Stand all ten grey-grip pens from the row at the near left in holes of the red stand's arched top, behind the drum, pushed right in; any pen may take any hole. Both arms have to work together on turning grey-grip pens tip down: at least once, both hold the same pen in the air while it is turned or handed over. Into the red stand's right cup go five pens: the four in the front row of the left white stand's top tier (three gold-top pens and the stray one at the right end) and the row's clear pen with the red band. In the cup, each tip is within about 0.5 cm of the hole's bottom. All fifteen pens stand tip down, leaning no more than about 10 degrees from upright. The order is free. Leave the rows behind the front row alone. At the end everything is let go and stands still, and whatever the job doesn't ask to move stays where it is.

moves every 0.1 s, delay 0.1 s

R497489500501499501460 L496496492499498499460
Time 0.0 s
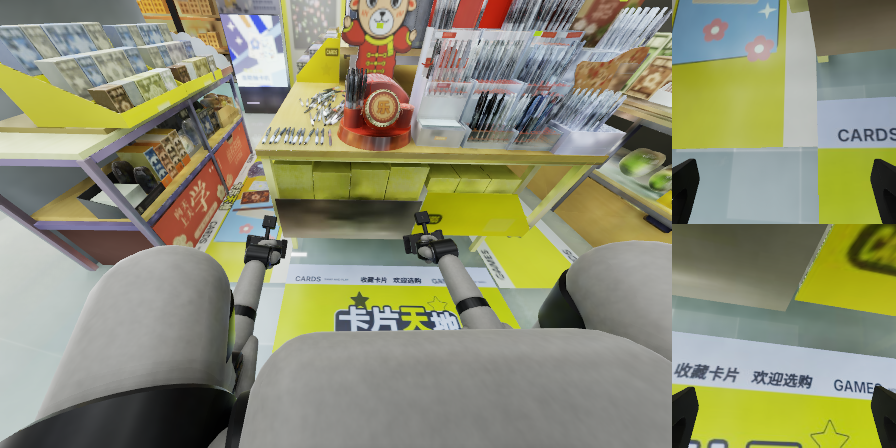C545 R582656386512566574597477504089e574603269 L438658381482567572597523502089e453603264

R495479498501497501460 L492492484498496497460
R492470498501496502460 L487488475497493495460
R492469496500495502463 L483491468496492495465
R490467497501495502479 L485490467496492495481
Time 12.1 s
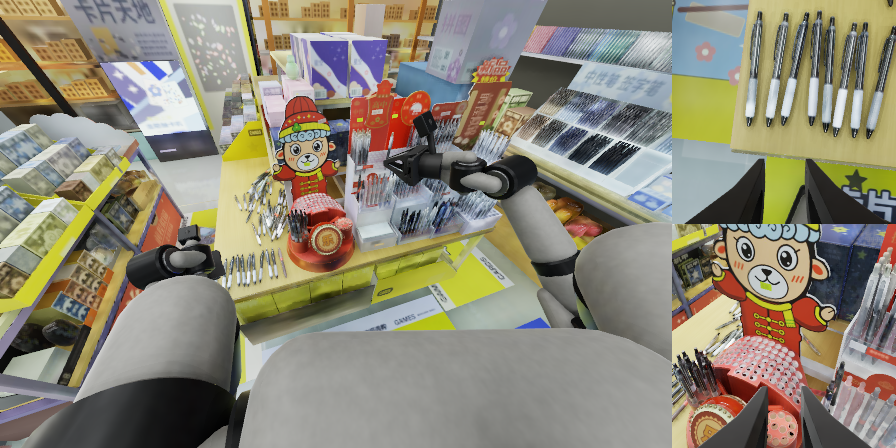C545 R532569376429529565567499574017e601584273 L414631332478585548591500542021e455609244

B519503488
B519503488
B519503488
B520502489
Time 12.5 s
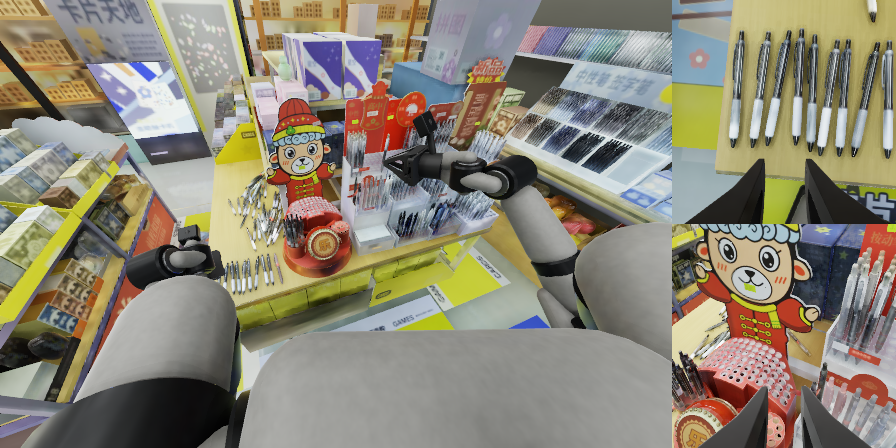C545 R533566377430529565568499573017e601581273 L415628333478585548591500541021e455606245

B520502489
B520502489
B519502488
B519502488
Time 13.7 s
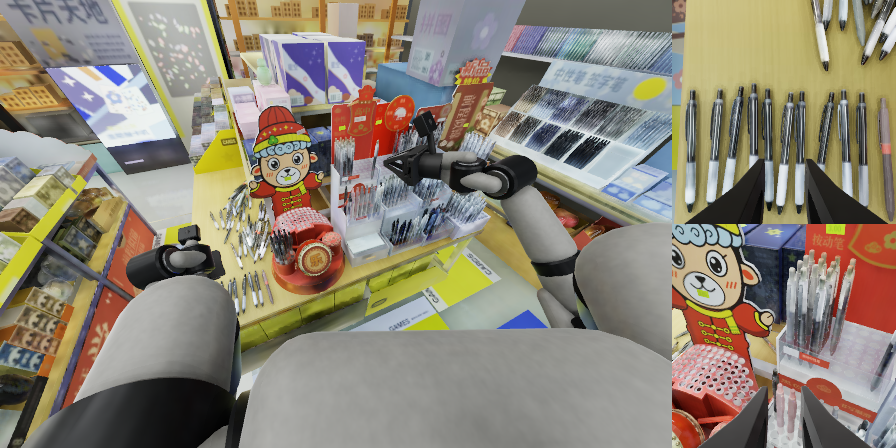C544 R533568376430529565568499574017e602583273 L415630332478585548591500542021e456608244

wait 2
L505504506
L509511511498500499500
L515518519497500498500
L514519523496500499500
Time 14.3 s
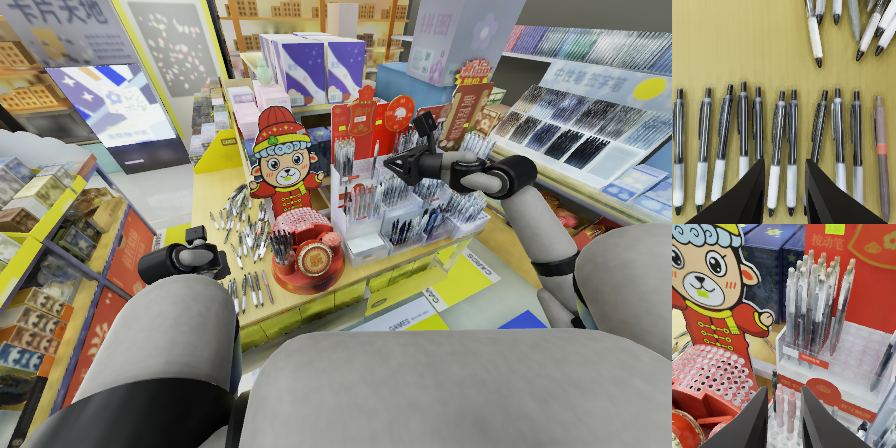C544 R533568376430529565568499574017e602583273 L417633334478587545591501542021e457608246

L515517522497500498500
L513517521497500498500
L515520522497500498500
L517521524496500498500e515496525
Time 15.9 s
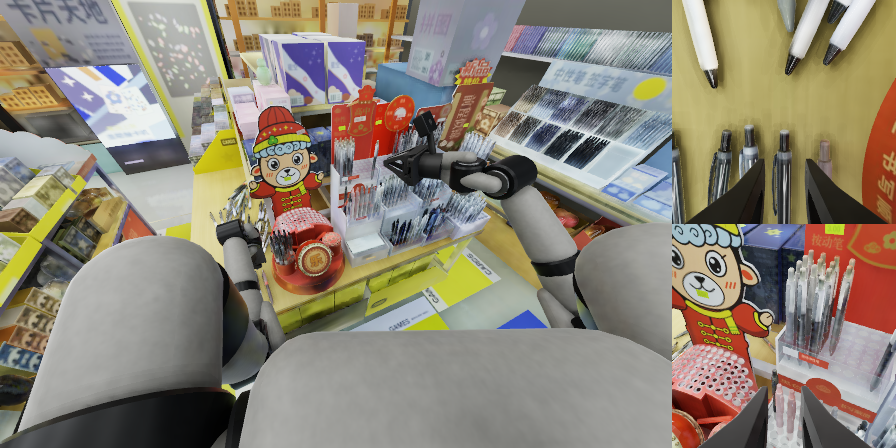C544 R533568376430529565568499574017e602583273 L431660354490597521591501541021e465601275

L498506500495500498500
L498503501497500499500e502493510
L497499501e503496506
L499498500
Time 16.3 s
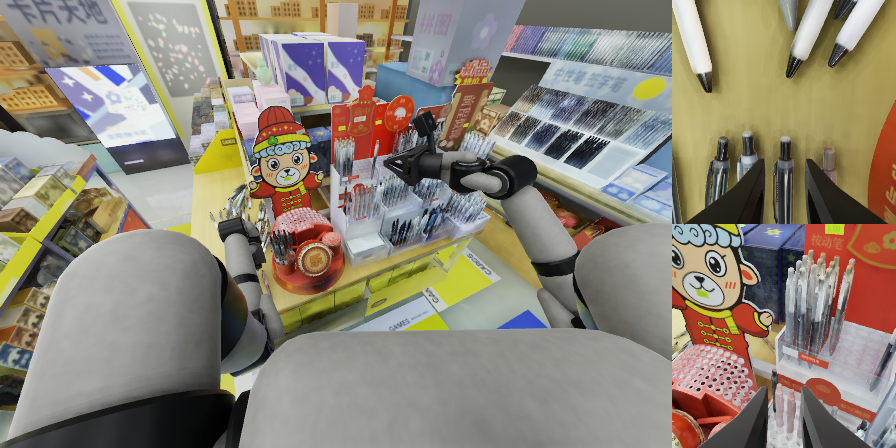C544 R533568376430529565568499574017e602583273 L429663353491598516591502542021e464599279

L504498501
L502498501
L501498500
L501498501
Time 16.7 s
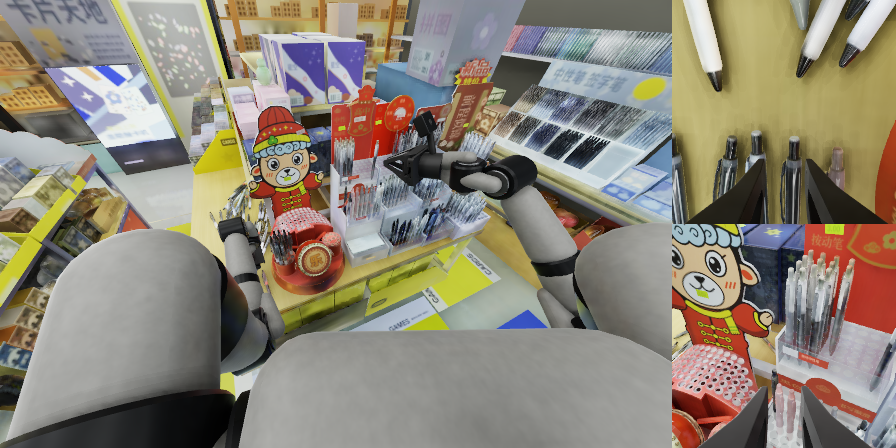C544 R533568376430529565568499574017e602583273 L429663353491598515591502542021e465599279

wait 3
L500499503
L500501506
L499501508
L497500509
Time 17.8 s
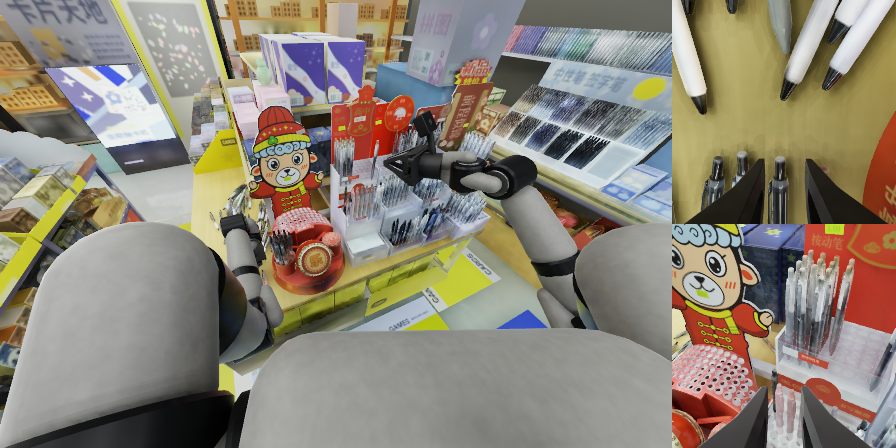C544 R533568376430529565568499574017e602583273 L430664357493599515591501541021e464595283

L496501508
L496502506
L496504503
L496505501
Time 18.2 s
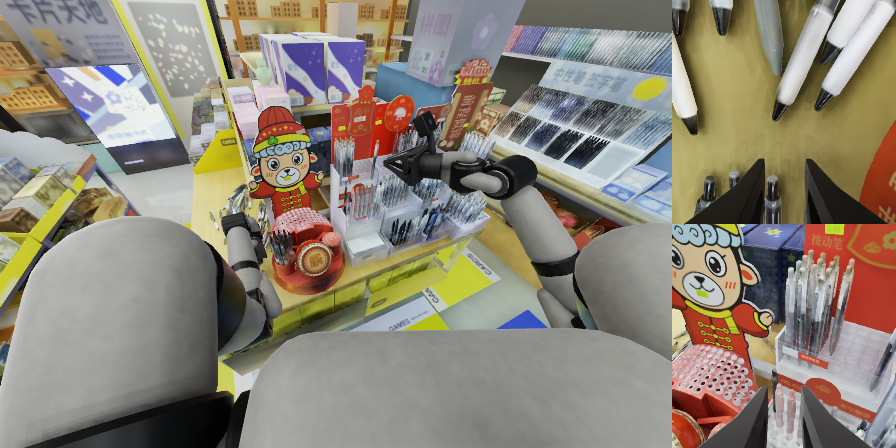C544 R533568376430529565568499574017e602583273 L429665360493599515591500541021e463593285

L496505500
L496504500
L496503500
L497503500
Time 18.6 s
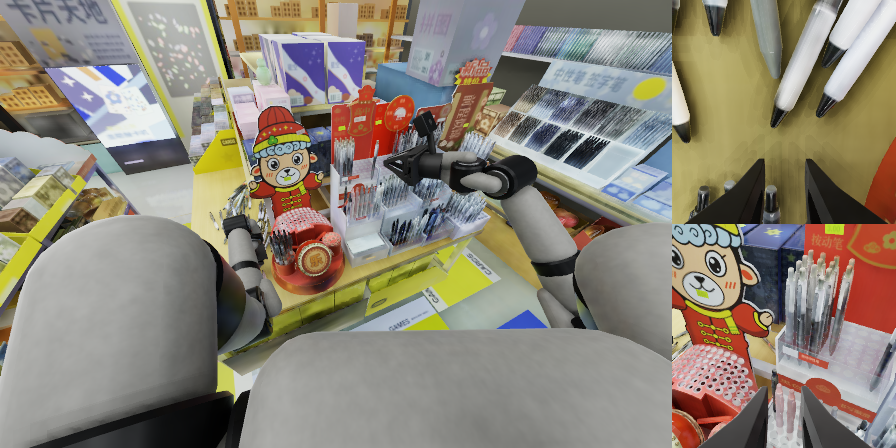C544 R533568376430529565568499574017e602583273 L430667360493599515591500541021e463593286

L497503500
L496503500
L496502500
L496502501
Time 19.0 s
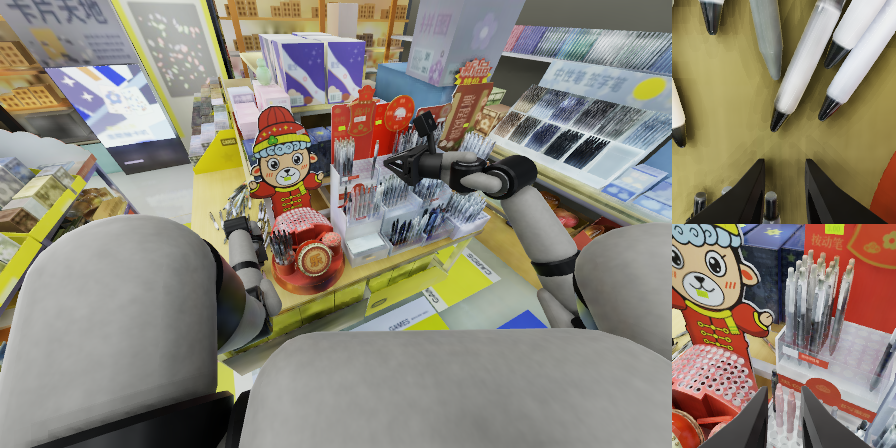C544 R533568376430529565568499574017e602583273 L430668360493599515591500541021e463593286

L496503500e504497504
L500500500500500500500
L500500500
hold
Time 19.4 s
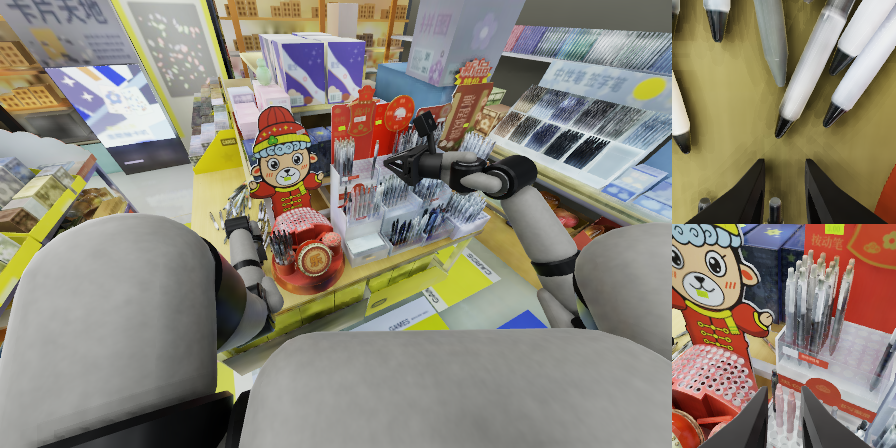C544 R533568376430529565568499574017e602583273 L429669360493599516591500541021e464592287

hold
L499500498
L497499496500500501500
L499499493
L500501490
L502503489
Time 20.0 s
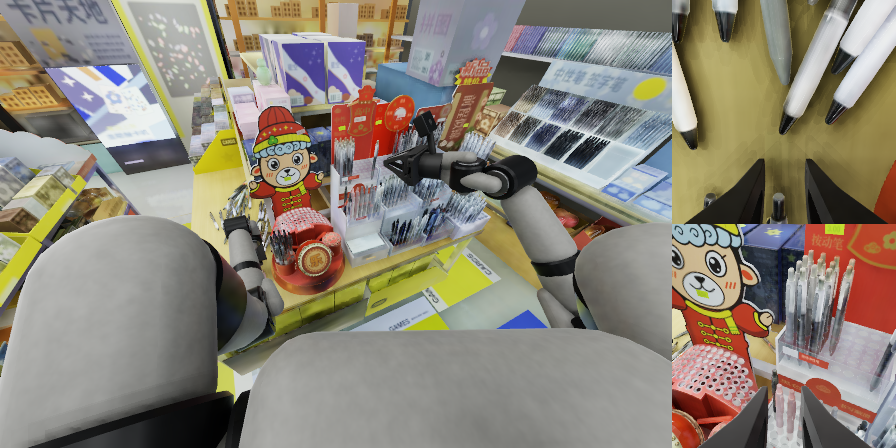C544 R533568376430529565568499574017e602583273 L428668359492598517591500542021e464593286

Re505493500 L503502490
Re506492500 L503501491
L503501491
R499498500 L504503488
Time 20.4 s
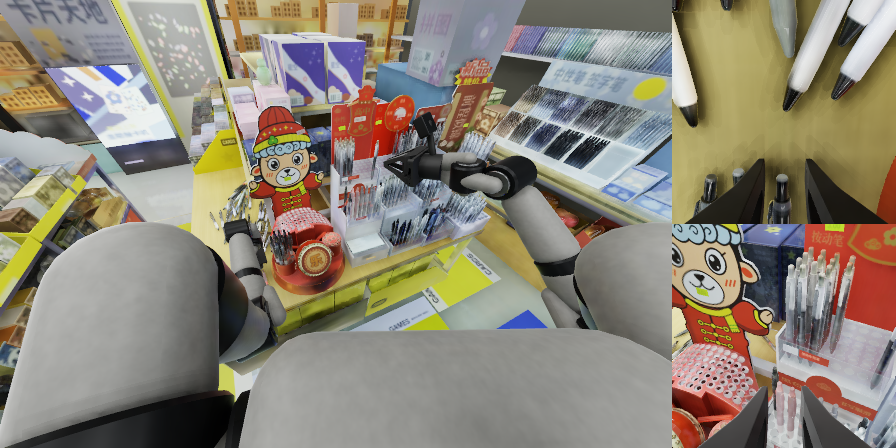C544 R533569376430529565568500574017e603582272 L429668356492598516591500542021e466596282

L505505487
L503505491
L501504495
Re506492500 L501502497
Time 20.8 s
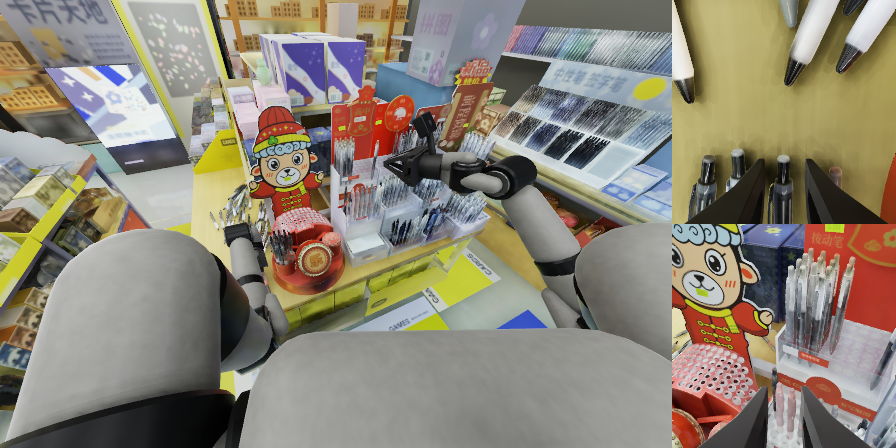C544 R533568376430529565568500574017e603581273 L430669354492598517591500542021e467598280

Re505492500 L501502497
L501502497499500500479
L501502497499500500479
L500502496499500500490
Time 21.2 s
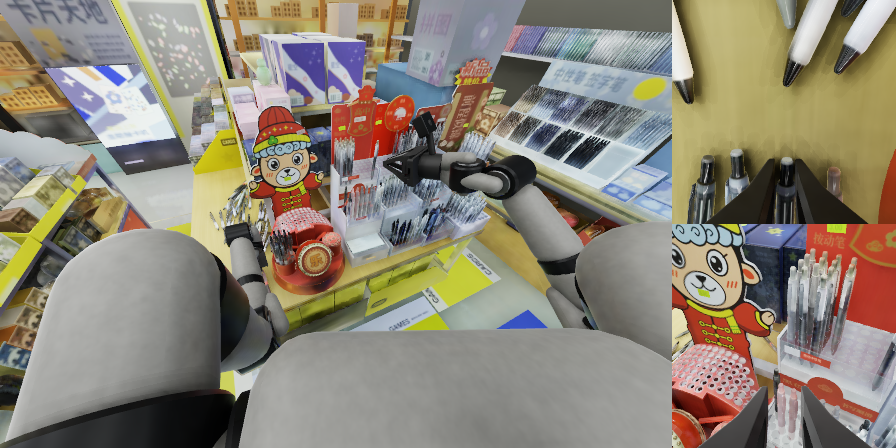C544 R533568376429529565567500574017e604580273 L430668354492598517591500542010e467598280

L500502496499500500491
L500502497499500501491
L500502497499500501491
L501502497
L501502497
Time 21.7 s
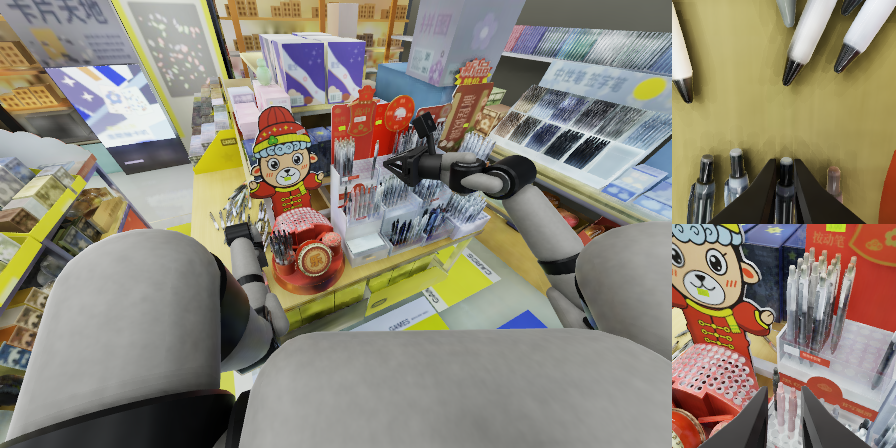C544 R533568376430529565568500574017e604580273 L431668354492598516591501541009e467599279

L500494498503500501491
L500487499506500502491
L498474501510502503491
Re505492500 L496462507513505504491
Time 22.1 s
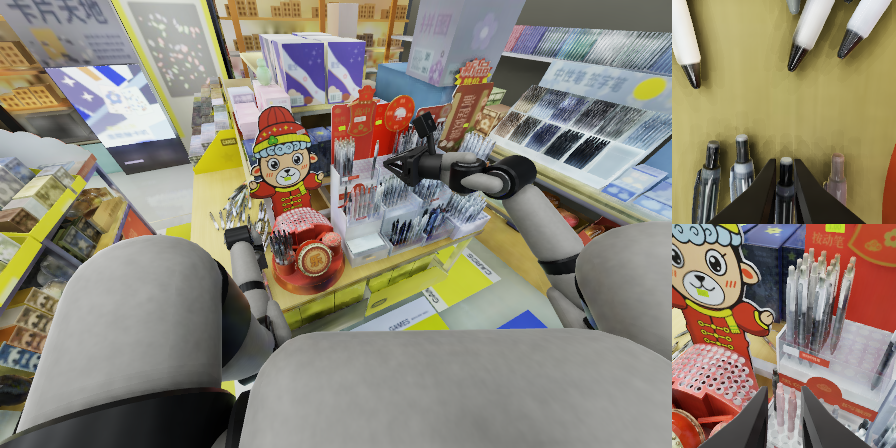C544 R533568376430529565568500574017e604580272 L431666353489597521591501541009e468601275

Re506491500 L498470507511505503491
L493472503509507503491
L495467504510510501491
L494468506509509502491
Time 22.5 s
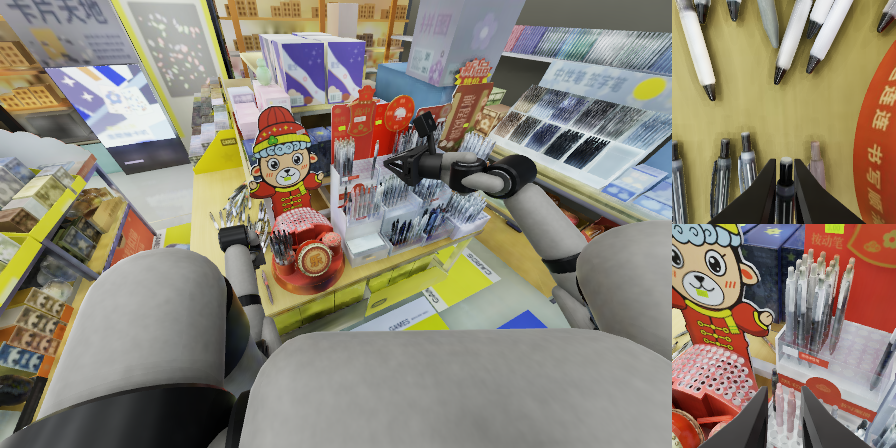C544 R533568376430529565568499574017e606578273 L431655354489593535594498533009e465605267

L492467507510509503491
L496464507511512502492
Re505491500 L494469506509509502492
Re506490500 L494466507510509502492
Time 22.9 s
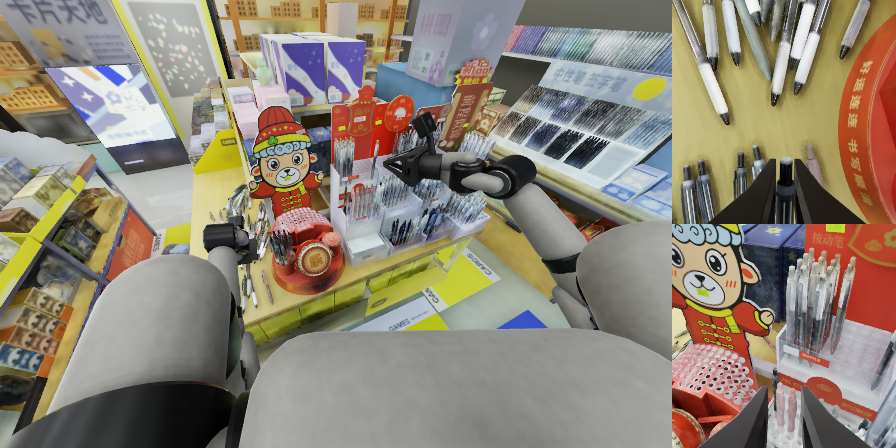C544 R533568376429529565568500574017e606578272 L429644356492588547598498520009e457606260

L496461508512512501492
R501498501 L496466507510510502492
L497467507510510502492
L502462508512512501492
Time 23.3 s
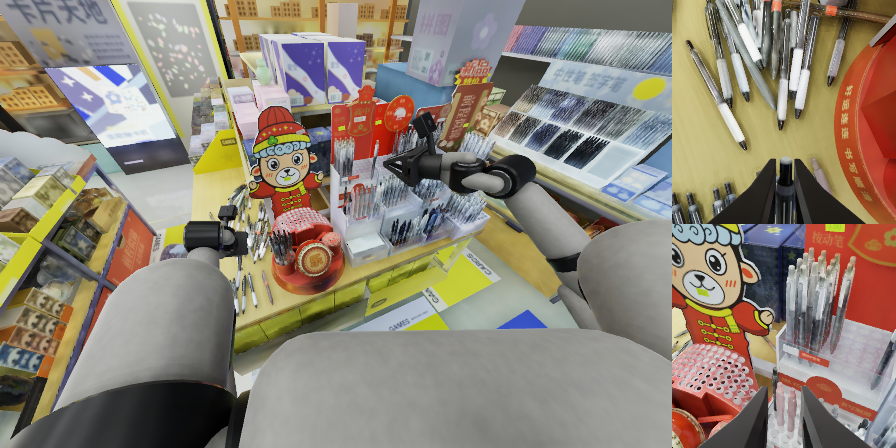C544 R533568376430529565568500574017e607576273 L428633357498581558600497507009e449604254

L501467507509510501492e476489490
R491503499499497502514e502494502 L501467507509510501492e475487492
R483506498498495504514e500496503 L504462508511513501492
R487506498498496503508 L501467506509510501492
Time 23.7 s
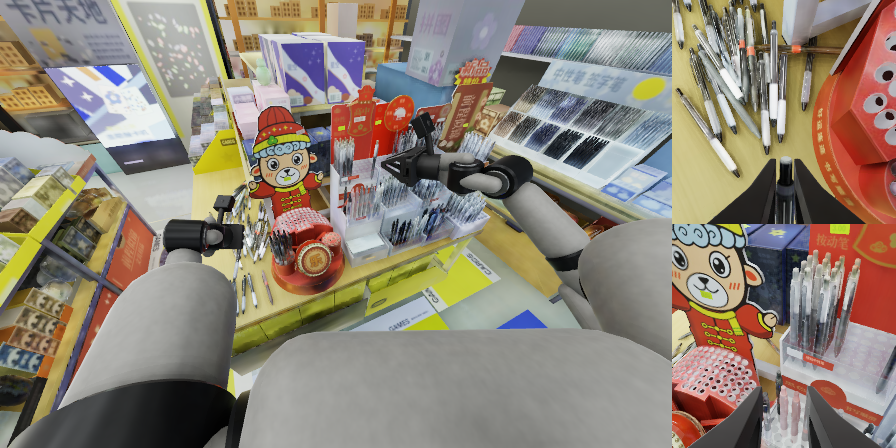C544 R531569376428528563566501575026e607575273 L429622359508573568600496492009e442601250

R481506497499493505500 L506470506508510500492
R469509495499489507500 L510468506508512498492
R468511495498489507500 L508466507509511499492
R469510496498489507500 L509467507509511500492
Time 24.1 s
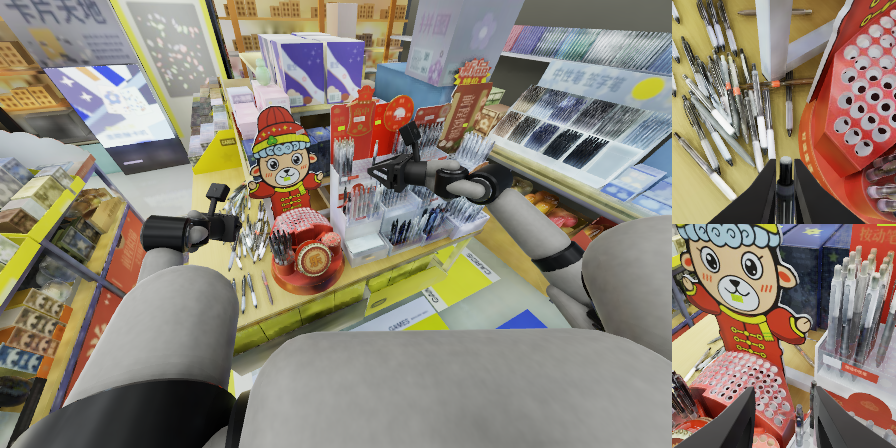C544 R522573374420524554558508581030e605577275 L430612361519566573598496479009e436598247

R467510496498488508500 L512466507509512498492
R466510495498488508500 L511466506508512498492
R467509496498488507500 L512467506508512499492e486487501
R466509496499488508500 L513465507509513499492e486487501
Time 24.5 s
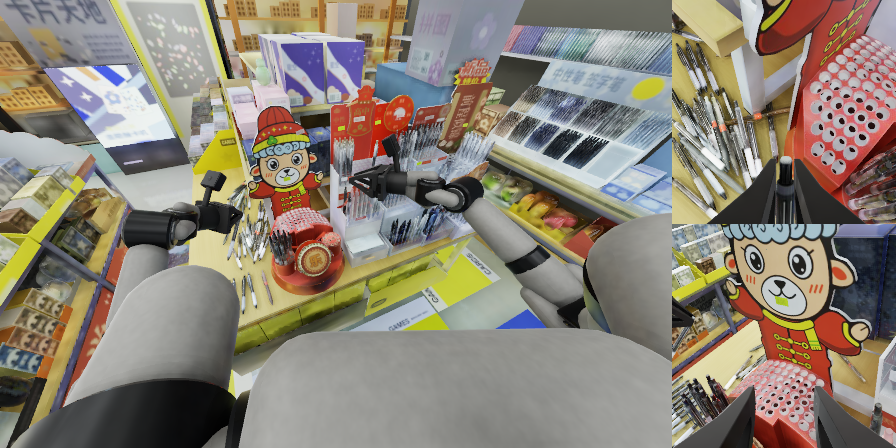C544 R510579372410518541544517588030e599581278 L434602362531558575593496464009e433596247

R467508495499488508500 L511466507509512499492
R467510495498488508500 L514470507508511498492
R466510495498488508500 L519471507508512497492
R467508495498488508500 L518472507508512497492
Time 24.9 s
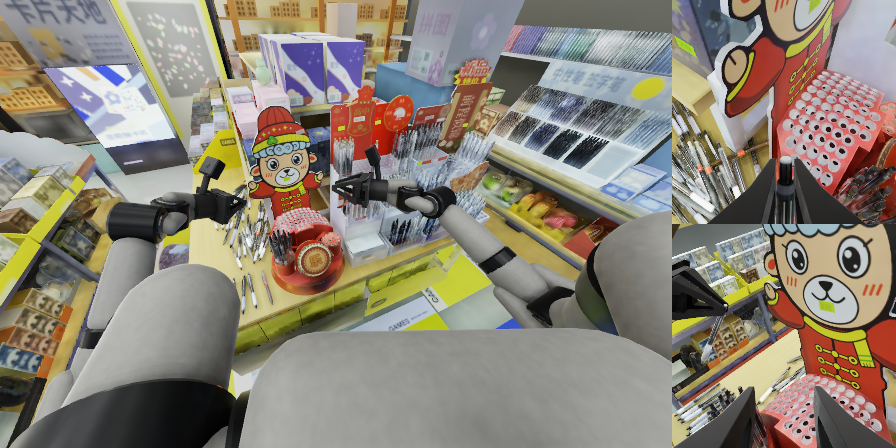C544 R498584371404509526527524593030e591584282 L439592364545549575587497450009e430593247

R466509494498488508500 L521476508507512498492
R465509495499488508500 L526480508507513497492e492490509
R465509494499488508500 L529481507507513497492e492490509
R465505495499490506500 L526485507506511498492
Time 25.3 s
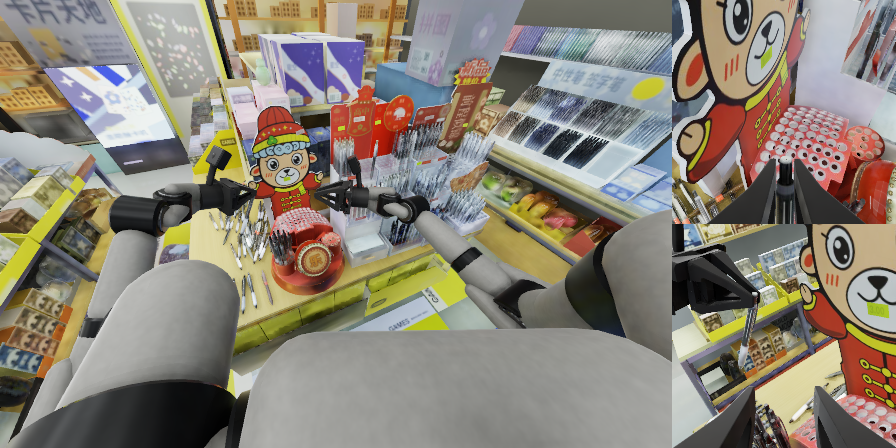C544 R485590369401499510510529595030e581586287 L448586367558541570578498437009e428591250

R468501497499493504500 L525488506505510498492
R471498497500495503500 L522489505504509498492
R477498497500496503500 L517488505504507498492
R483500497500496502500 L515489504504506499492
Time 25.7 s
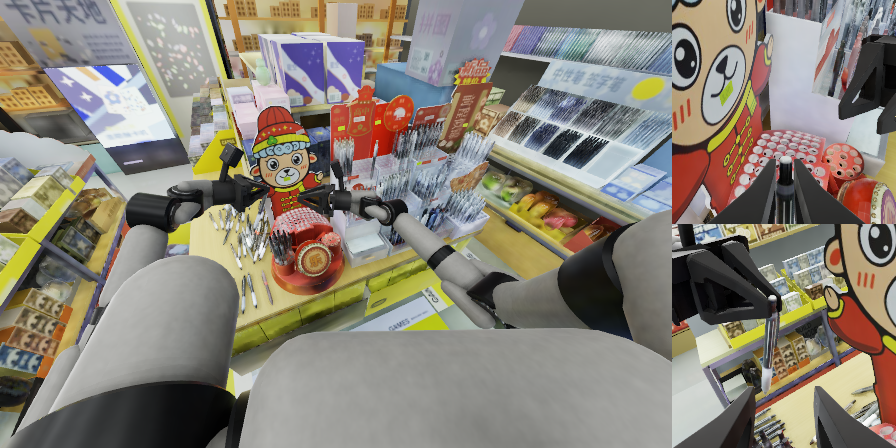C544 R474592368400494503501531595030e572587291 L456585369567536564570498428009e427590252

R490499497501497501500 L508490503503504500492
R491497498 L507491503502503500492
R490496499 L507491503503503499492
R489497498 L509491503503504499492
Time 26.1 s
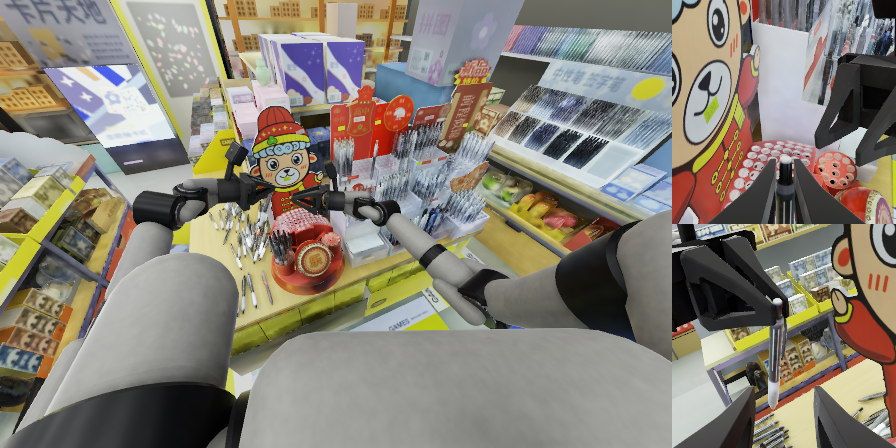C544 R470592368400493501498531595030e568587292 L459584370571534562566498425009e427589254

R490498498 L508491502503503500492
R491498499 L508490502503503500492
R491499499 L508490503503503500492
R492498500 L508491503503503500492
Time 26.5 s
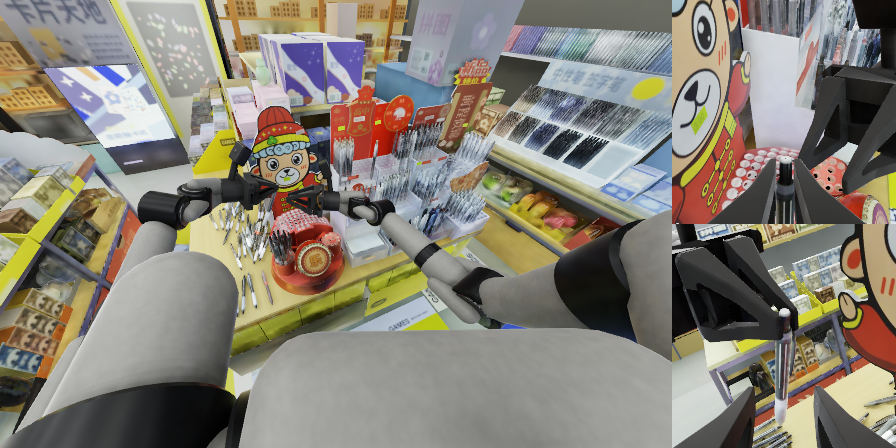C544 R466592367400492499497531595030e566587293 L462584370573533560564498423009e427589255

R496498500 L504491502502502500492
R498499500 L502492501e496494502
L501492501
L501492502
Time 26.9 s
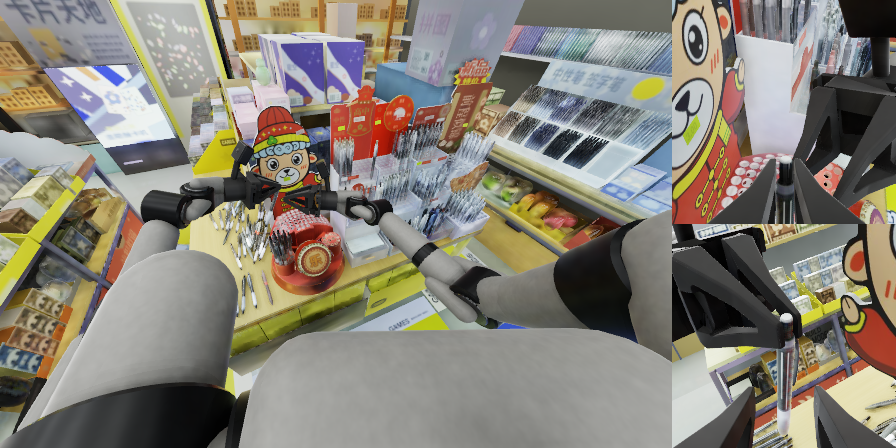C544 R465591367400492499497531595030e565586293 L463584370574532559563498422009e427589255

L501492502
L501492502
L501493501
L501495501
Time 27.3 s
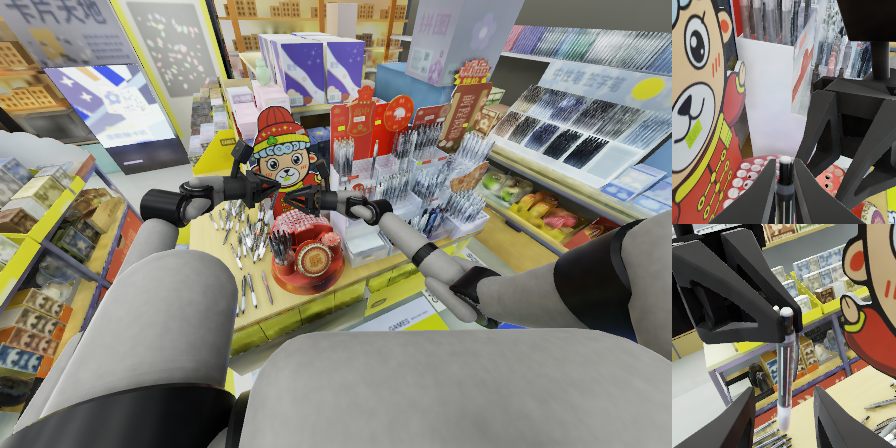C544 R465591367400492499497530595030e565586293 L463583371574531559562499422009e427589256

L500497500
L500498500
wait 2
R494500500
R489500500
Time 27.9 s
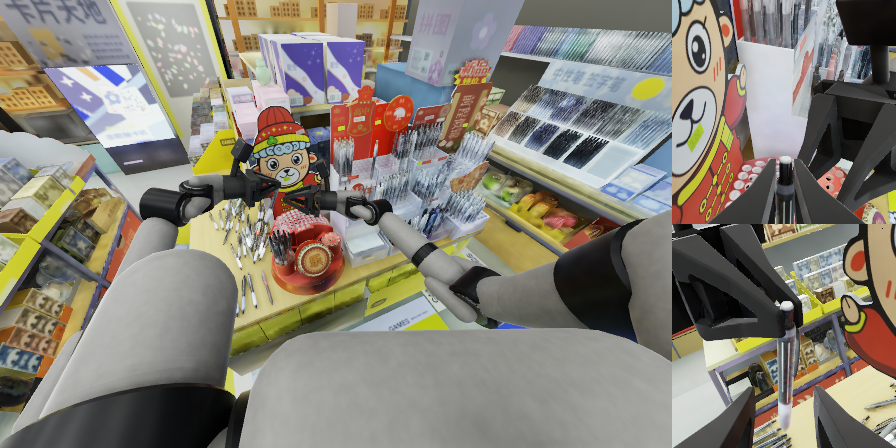C544 R465592367400492500497530595030e565586293 L463582371574531559562499422009e427588256

R485500499
R487498499499499501500
R490499500
R493499500
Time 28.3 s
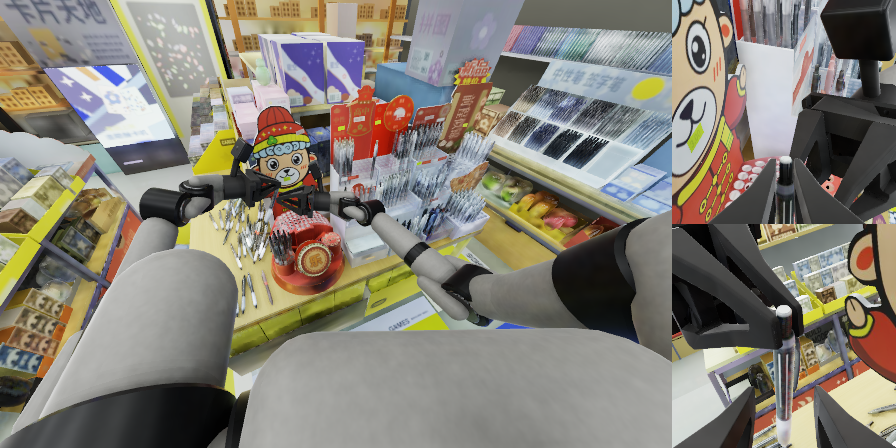C544 R460592367400492499497531595030e561586294 L463582371574531559562499422009e427588256

R493499499
R493499499
R492499499
R493499500
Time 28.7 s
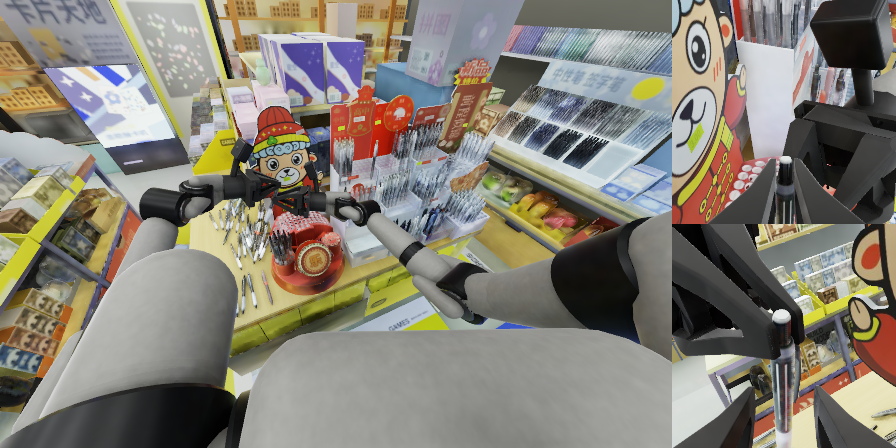C544 R457593367400492499496531595030e559586294 L463582371574531559562499422009e427588256

R496498500500500500491
R499498500500500500491
R500499500500500500494
hold
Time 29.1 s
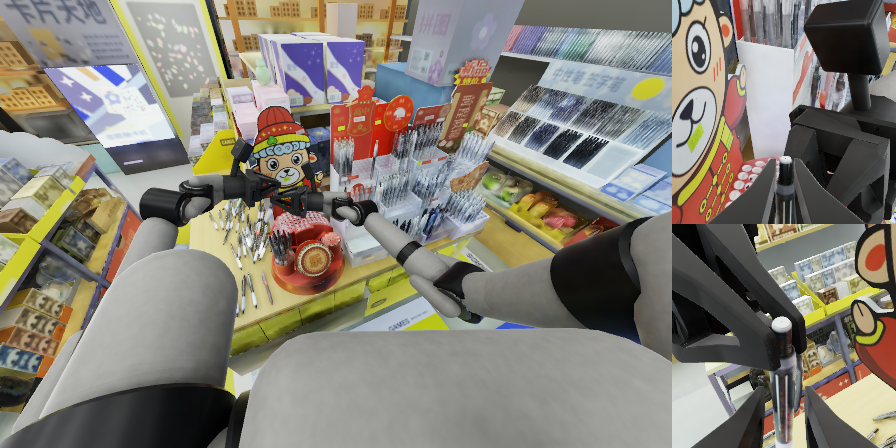C544 R456592367400492499496531595020e558586295 L463582371574531559562499422009e427588256

hold
hold
R500499500500500500480
R500499500500500500480
R500499499500500500489
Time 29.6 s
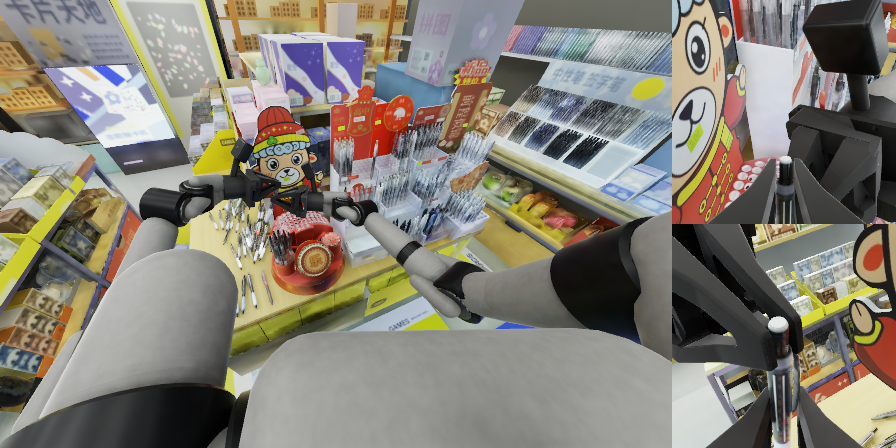C544 R456592367400492499497531595012e558586295 L463582371575531559562499422009e427588256

R500499499500500500489
R500500499500500500489
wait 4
L500499500500500500514
L500499500500500500514
L500499500500500500513
R502499502
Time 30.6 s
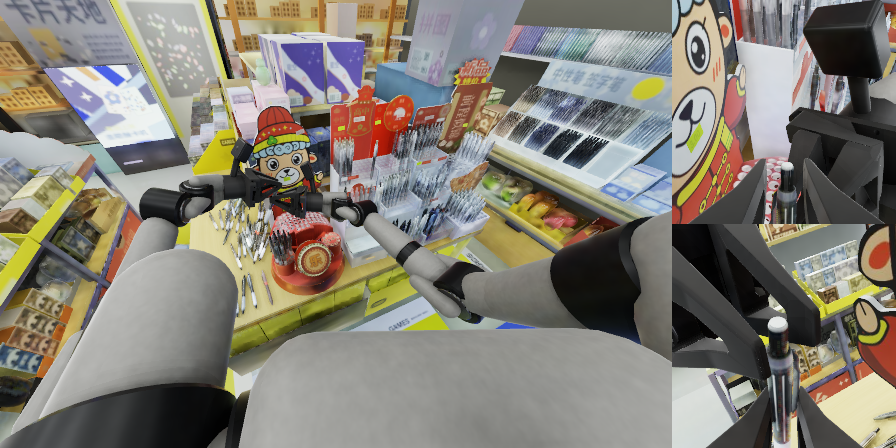C544 R455593366400492499496531595012e558586295 L463582371575531559562499422020e427588256

R502499503
R501499502
R501498501
R501499501
hold
L493494495
R501498501 L487489490
R503499504500503498490 L485491489499499502492
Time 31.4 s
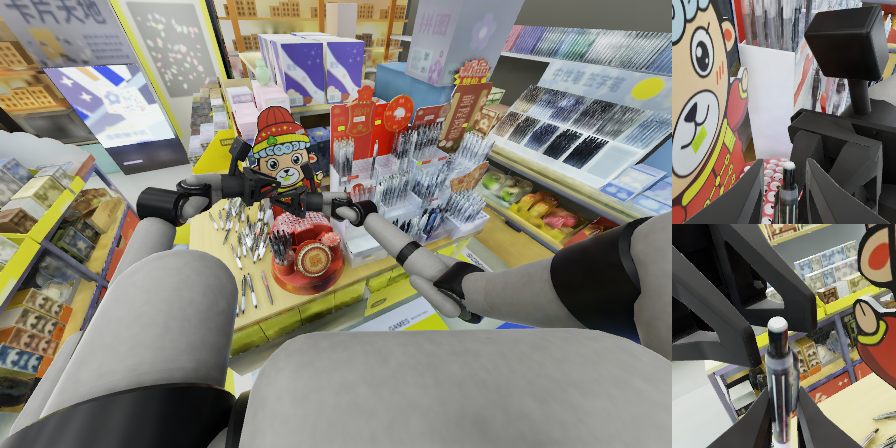C544 R455592367400492499497531595012e558586295 L461580370574530560563501422022e426588255

R505500507501506497490 L488498490496499502492
R510501512501510494490 L494504495495498503495
R513504514501513491490 L497507501494497504500
R515505516501515489490 L500509504494496505500
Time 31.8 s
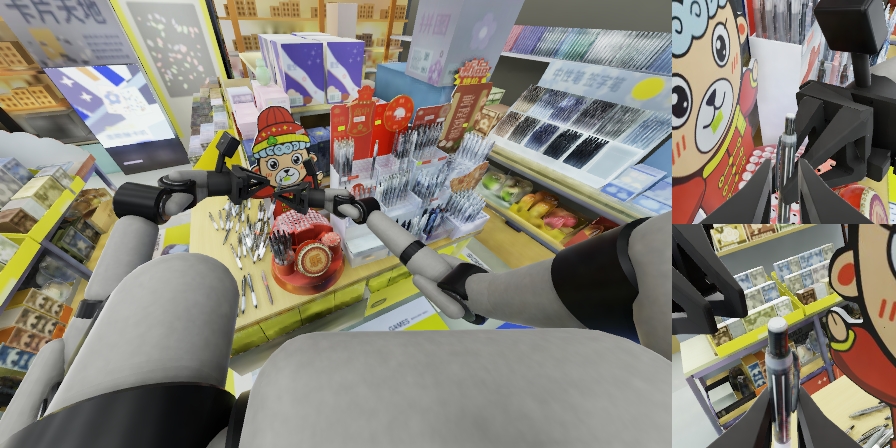C544 R458591371401497510508528596012e560586294 L457579367571535561565500424014e424587253

R514506515501516489490 L499507506495496506500
R513506514500516490490 L499506507496496506500
R513506514500516490490 L499507507496495505500
R514506514501516489490 L498507507496495505500
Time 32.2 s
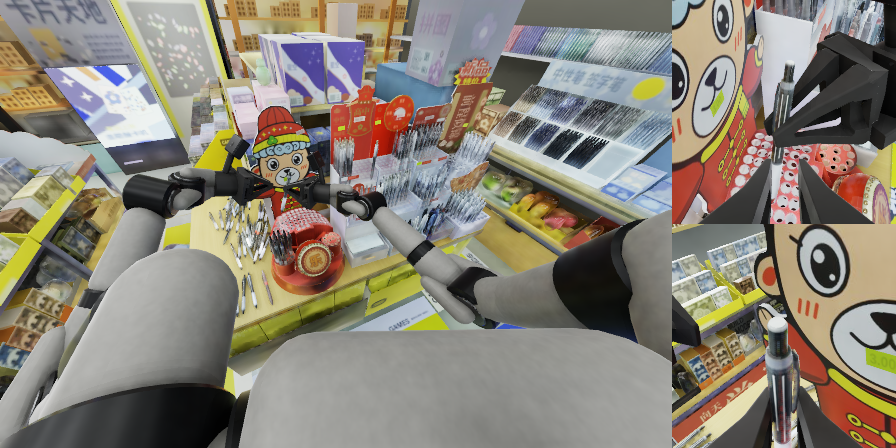C544 R464591379406509533534523591012e564587293 L458583369566543561569498427014e423584256

R513505514501515489490 L498507506496496506500e494488507
R513504514501515490490 L498506506495496506500e493487508
R513504515501516489490 L497506506495495506500
R513502515502516489490 L498506507495495505500
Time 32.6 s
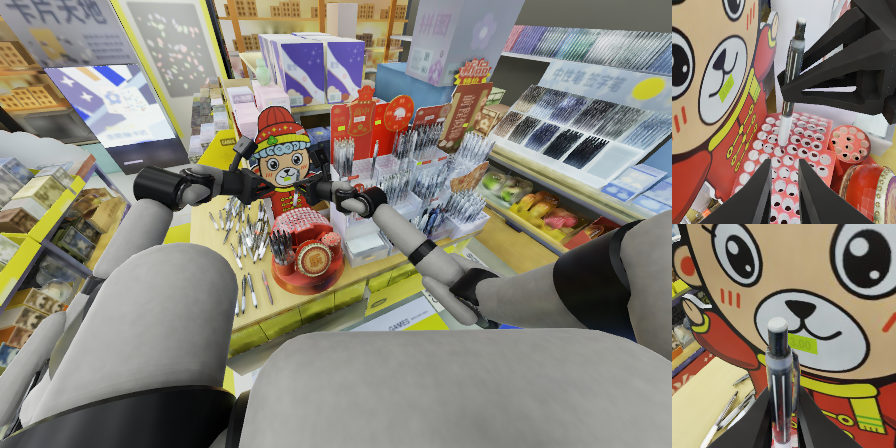C544 R471593387418521554557515581012e564587292 L458586372559551562572500431014e422581258

R511502515502516490490 L497508507495495505500
R509506513501513492490 L496504505497497504500
R506510510500510494490 L496500502
R505514508500507494490 L496500501
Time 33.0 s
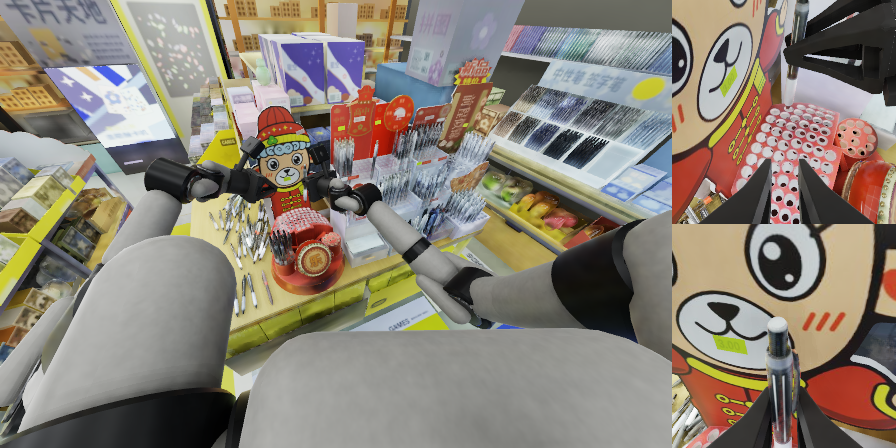C544 R476594393434527570574505567012e562587293 L459588373555557562575500434014e421579262

R504511505500505495490 L496501501
R500509502500502498490e490505496 L496502501
R498508501e490506495 L496502500
R497510499 L498501500
